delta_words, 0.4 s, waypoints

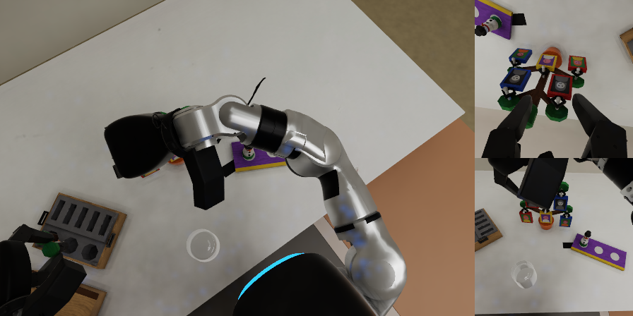R -158 552 197, -9 90 44, -85 16 -50, 54, tips -4 66 147, -1 135 144, -47 55 75. L -365 643 35, 11 96 27, -47 -19 86, 27, tips 12 84 134, 13 129 132, 55 59 66. Camera 765, -1 95 32, 100 1 0

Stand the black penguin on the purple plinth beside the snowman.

R right 35 up 14 away 8 tipnear 30 cw 10 tipleft 5 open 9t500500500i500500500 L right 53 up 53 away 13 tipaway 9 cw 15 tipright 2 close 8i500500500m500500500
